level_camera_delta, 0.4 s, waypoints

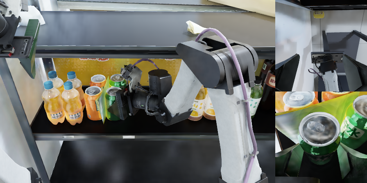R -72 503 633, -86 18 48, 49 2 87, 65. L -274 258 438, 2 90 44, 100 -1 -3, 87. Camera 566, 0 58 81, 100 0 0

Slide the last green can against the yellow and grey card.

R501499500500500500519 L500500500
